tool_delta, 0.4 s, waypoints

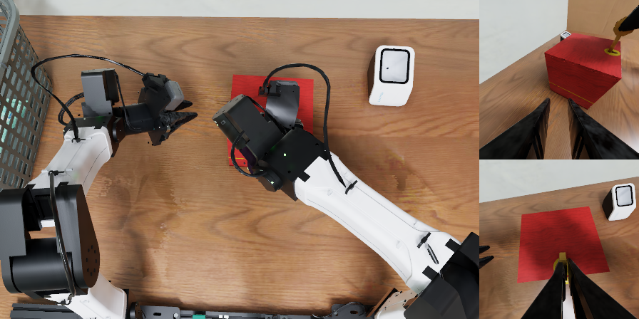R 56 682 329, 11 71 70, 99 1 -17, 8. L -112 741 386, 82 42 38, 42 0 -91, 26. Camera 893, -1 94 35, 100 1 0

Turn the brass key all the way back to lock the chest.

R501504502496502502522 L500500500500500500499
